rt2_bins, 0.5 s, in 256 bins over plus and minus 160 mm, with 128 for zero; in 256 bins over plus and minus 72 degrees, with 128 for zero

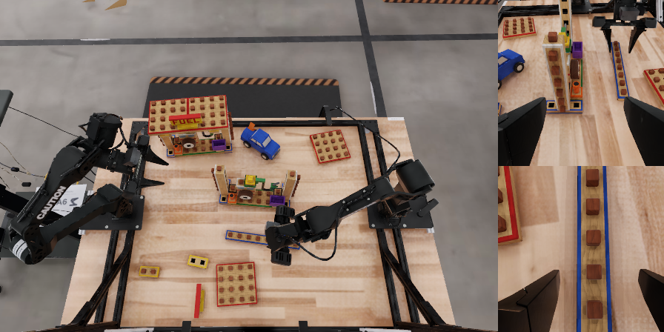R -99 -54 60, 7 50 -86, 99 -13 0, 56. L 48 270 256, -7 -87 -49, -100 8 -1, 55. Camera -296 6 1050, 42 1 -91, 0 -100 -1

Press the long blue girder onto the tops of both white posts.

0 127 131 122 127 128 128 102 128 128 128 128 128 128 77
